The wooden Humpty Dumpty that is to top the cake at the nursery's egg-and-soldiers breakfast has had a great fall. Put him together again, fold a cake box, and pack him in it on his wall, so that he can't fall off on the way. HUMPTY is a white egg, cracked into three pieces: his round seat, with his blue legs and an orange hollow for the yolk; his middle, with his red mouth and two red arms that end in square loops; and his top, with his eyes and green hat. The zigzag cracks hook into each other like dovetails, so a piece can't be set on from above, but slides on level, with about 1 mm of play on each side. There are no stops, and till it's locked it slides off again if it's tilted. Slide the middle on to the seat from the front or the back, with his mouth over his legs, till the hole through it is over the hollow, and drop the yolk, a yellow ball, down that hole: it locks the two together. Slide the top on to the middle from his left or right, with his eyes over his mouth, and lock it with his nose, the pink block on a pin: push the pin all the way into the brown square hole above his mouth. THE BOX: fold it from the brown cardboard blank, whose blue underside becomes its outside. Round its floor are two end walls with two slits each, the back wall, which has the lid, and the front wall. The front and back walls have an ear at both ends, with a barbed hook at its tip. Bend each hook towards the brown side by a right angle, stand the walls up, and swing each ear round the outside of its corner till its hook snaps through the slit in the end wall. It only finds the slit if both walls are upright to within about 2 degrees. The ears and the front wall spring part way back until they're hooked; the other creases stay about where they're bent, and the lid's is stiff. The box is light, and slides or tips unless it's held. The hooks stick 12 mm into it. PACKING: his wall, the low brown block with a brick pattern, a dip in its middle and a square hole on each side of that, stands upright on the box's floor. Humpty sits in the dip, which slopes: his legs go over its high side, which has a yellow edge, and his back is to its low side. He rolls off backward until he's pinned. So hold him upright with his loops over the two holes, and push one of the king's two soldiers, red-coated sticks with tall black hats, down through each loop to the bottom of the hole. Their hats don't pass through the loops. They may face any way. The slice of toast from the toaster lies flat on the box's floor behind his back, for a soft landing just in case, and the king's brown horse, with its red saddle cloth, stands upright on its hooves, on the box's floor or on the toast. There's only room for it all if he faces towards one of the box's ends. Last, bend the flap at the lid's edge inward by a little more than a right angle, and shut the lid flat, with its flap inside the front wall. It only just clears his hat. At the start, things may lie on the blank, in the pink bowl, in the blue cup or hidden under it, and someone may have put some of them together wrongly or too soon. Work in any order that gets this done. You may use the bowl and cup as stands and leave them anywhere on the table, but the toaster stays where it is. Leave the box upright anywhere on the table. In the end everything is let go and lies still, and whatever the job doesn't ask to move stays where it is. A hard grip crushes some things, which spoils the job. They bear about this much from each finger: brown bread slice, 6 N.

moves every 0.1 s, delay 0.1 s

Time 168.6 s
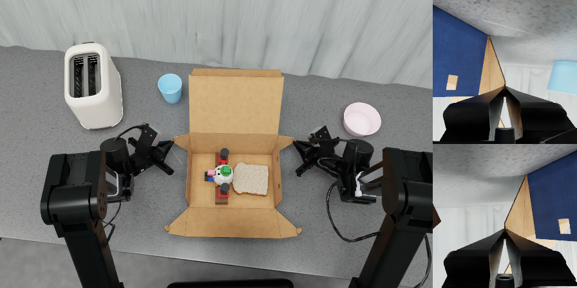C567 R557720341438538569423487438003 L472722341564538566425514565003

R497502486516499499499 L499502490516499500498
R497503487513499499499 L499502491514499500498
R498503490509499499499 L500502493510499500498
R498503491506499499499 L500502495507499500498
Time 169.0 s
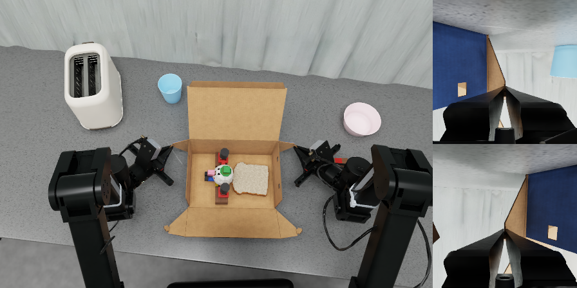C567 R557720337438523575423501436003 L472722337565524573425500567003

R498503493 L500502497504499500498
R498503495 L500502498
R498504496 L500502498
R498504496 L500502498
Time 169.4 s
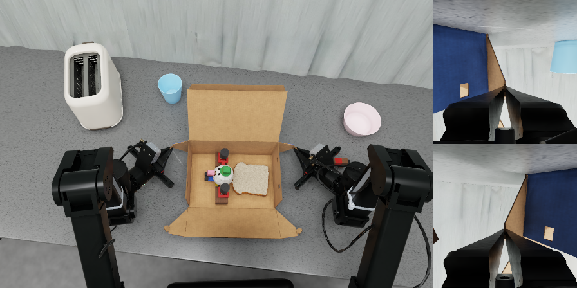C567 R557720336438520576423503436003 L472722337565521573425499566003

R498503496 L500502498
R498503496 L500502499
R498504496
R498504497
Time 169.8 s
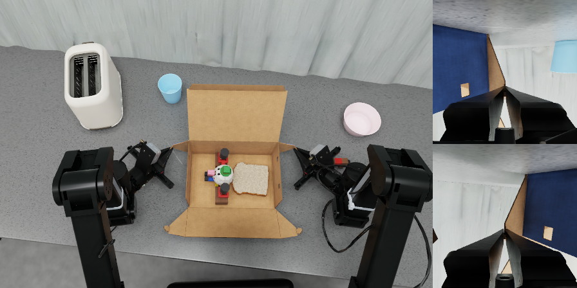C567 R557720336438520576423503436003 L472722337565520574425499566003

R499503498
R499502498
R499502498
R499503498499499500515 L500501499500500501514
R499503498499499500515 L500501500500500501514
R499500499499499501510 L500502500499500500510
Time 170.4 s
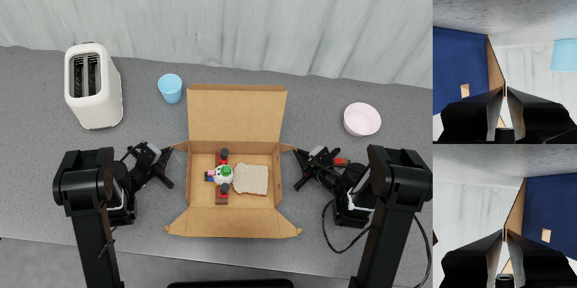C567 R557722335438523575423503436010 L472722337564521574425496566010

R499492502
R499493502
R499495501
R507487492496499497510 L483491491495499501510
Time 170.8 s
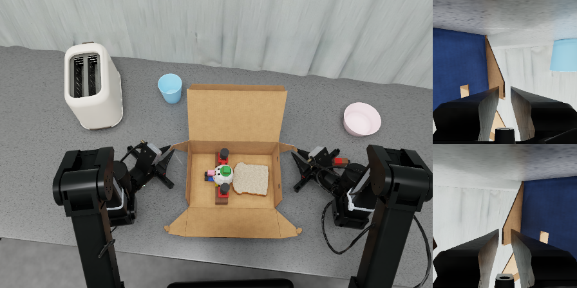C567 R557722335438522575423503436016 L472723337564521574425496566015

R514479484492499493510 L465481483493498503510
R510480487485498487506 L456471489488497508505
R502488493478496483500 L459470496482497513500
R499496496475496481500 L476480497476499518500
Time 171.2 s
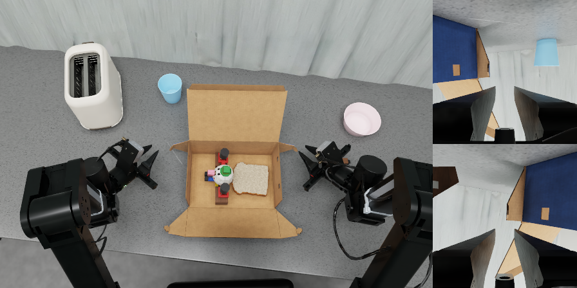C567 R560711333441540570425506434025 L457711334558535574422498562025

R499503494474497480500 L489495494471500521500
R499509492473497480500 L508508491470503522500
R500509493474497480500 L519514490471505523500
R501513493478497482500 L528519491477506520500
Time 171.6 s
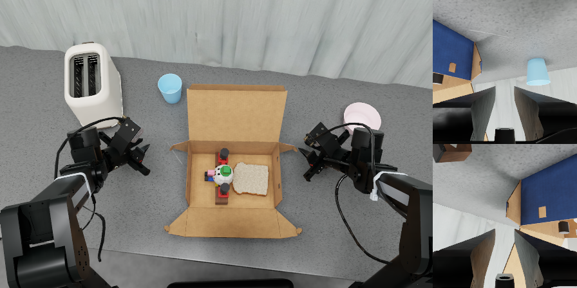C567 R559711334453572551429504429025 L458711334545572553424499565025

R501516494481497485500 L530521493482505517500
R501515494485498489500 L524518495488504512500
R501510496489498491500 L517511498492502508500
R501505498494499495500 L507505501496500504500
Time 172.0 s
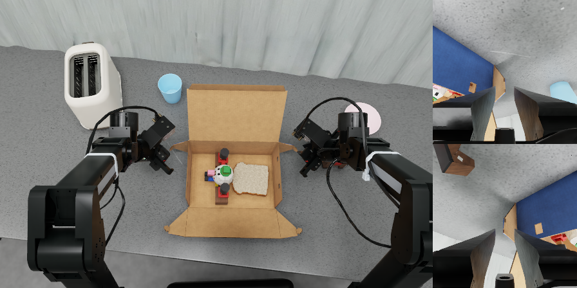C567 R560715333464587535432501427025 L468718331534587535429499571025

R501502499497499498500 L502501501
L500498501
L500498502
L500497502
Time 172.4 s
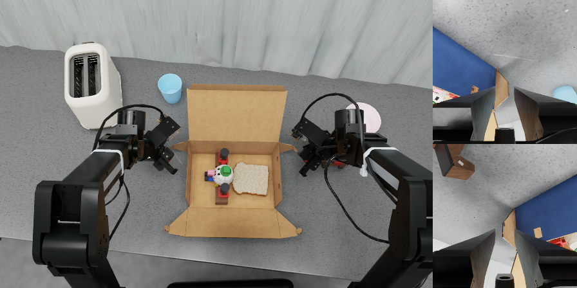C567 R560716332465588533432501427025 L469719331533588534429499571025

L500497502
L500498502
hold
hold
